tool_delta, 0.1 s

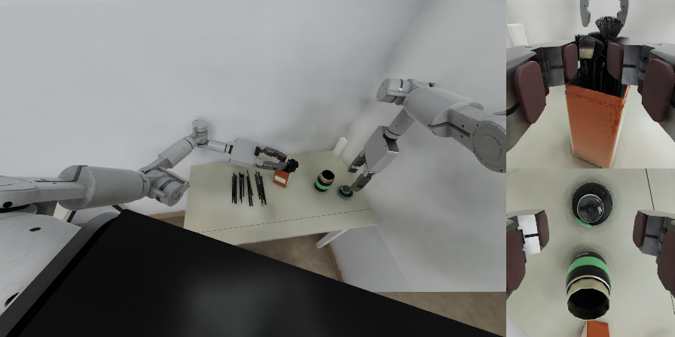R 502 702 459, -1 100 -1, -29 -1 -96, 101. L 162 671 548, 97 19 -14, -14 0 -99, 43. Base. Head 18 53. Camera 833, -1 80 60, 100 1 0

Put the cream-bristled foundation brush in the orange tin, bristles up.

R500500500500500500500 L504501478502500499502 B500500498 E500500
